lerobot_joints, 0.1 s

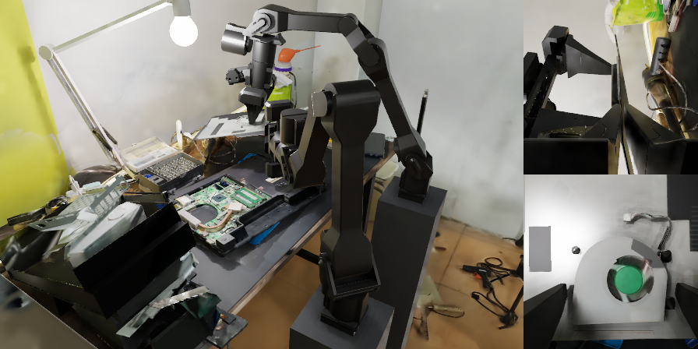R joints 14 119 119 -83 -3 -7, 410 -122 167, 11 8 -99, 35 -94 -3, 80. L joints -42 101 33 65 0 90, 341 -77 160, 74 -67 -4, -3 3 -100, 1. Camera -144 737 594, 45 -73 -51, -85 -53 0
{"right_j1.pos": 13.9, "right_j2.pos": 119.4, "right_j3.pos": 119.2, "right_j4.pos": -82.6, "right_j5.pos": -2.6, "right_j6.pos": -6.5, "right_grip.pos": 93, "left_j1.pos": -42.0, "left_j2.pos": 101.1, "left_j3.pos": 33.1, "left_j4.pos": 65.5, "left_j5.pos": 0.1, "left_j6.pos": 89.9, "left_grip.pos": 1}

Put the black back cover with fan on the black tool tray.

{"right_j1.pos": 14.0, "right_j2.pos": 119.8, "right_j3.pos": 119.4, "right_j4.pos": -82.3, "right_j5.pos": -2.5, "right_j6.pos": -6.4, "right_grip.pos": 93, "left_j1.pos": -42.0, "left_j2.pos": 101.1, "left_j3.pos": 33.1, "left_j4.pos": 65.5, "left_j5.pos": 0.1, "left_j6.pos": 89.9, "left_grip.pos": 0}
